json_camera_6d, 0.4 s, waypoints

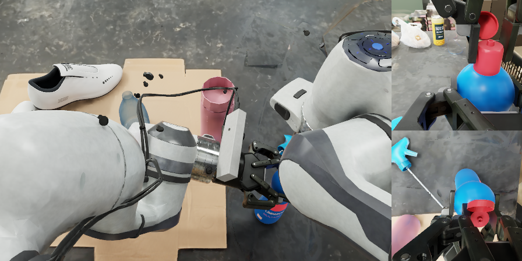R 193 84 650, 1 49 87, -11 87 -48, 29. L 197 110 694, 96 26 12, -17 86 -49, 62. Camera 855, 0 -49 -87
{"right": {"position": [0.193, 0.084, 0.650], "rotation": [0.994, 0.094, -0.064, -0.113, 0.868, -0.484], "gripper": 0.029}, "left": {"position": [0.197, 0.110, 0.694], "rotation": [0.232, -0.445, -0.865, -0.170, 0.857, -0.487], "gripper": 0.062}}

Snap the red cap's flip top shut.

{"right": {"position": [0.190, 0.087, 0.655], "rotation": [0.564, 0.711, -0.420, -0.825, 0.471, -0.311], "gripper": 0.000}, "left": {"position": [0.198, 0.111, 0.696], "rotation": [0.230, -0.445, -0.866, -0.172, 0.857, -0.486], "gripper": 0.023}}
